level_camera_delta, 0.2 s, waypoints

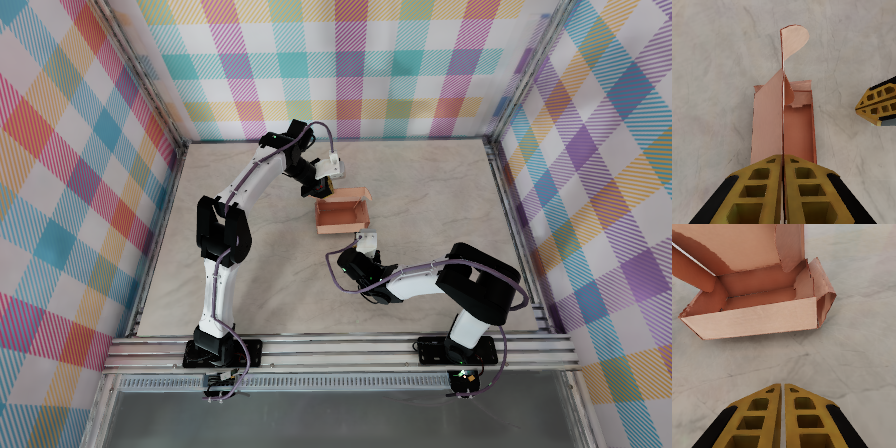R 48 909 442, -15 57 81, 98 16 7, 0. L -27 802 574, 61 79 0, 6 -4 -100, 1. Camera 963, -1 86 50, 100 1 0

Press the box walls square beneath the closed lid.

R500500500 L499498501501500501499
